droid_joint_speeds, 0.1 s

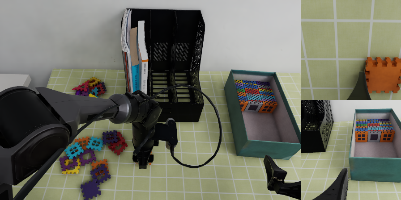R joints 1 -1 0 0 26 3, 169 -293 151, 93 2 -36, 1 -100 -5, 100. L joints -46 114 -68 -2 50 46, 248 47 21, -2 1 -100, -100 0 2, 51. Camera -55 34 629, 65 -1 -76, 1 -100 1

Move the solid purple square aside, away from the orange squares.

[0.00, 0.00, 0.00, 0.00, 0.00, 0.00, 0.00, 0.01, 0.00, 0.00, -0.01, 0.00, 0.01, 0.50]
